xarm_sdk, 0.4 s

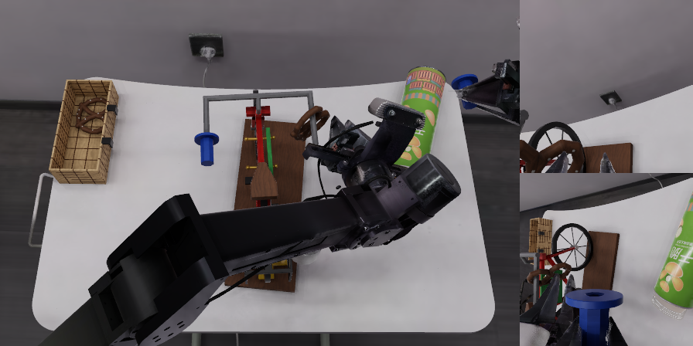R 400 -276 247, 38 67 -64, 4 -70 -71, 17. L 399 -120 173, 93 21 -31, 3 -87 -50, 21. Camera 2 0 866, 42 0 -91, 0 -100 0
right.set_servo_cartesian([400.1, -275.9, 246.9, -132.1, -17.2, -14.6])
right.set_gripper_position(162)
left.set_servo_cartesian([399.3, -119.7, 172.6, -121.8, -54.3, -50.6])
left.set_gripper_position(206)

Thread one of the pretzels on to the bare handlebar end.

right.set_servo_cartesian([400.3, -276.1, 247.0, -132.1, -17.2, -14.6])
right.set_gripper_position(0)
left.set_servo_cartesian([368.4, -130.2, 193.7, -125.0, -53.3, -52.9])
left.set_gripper_position(214)
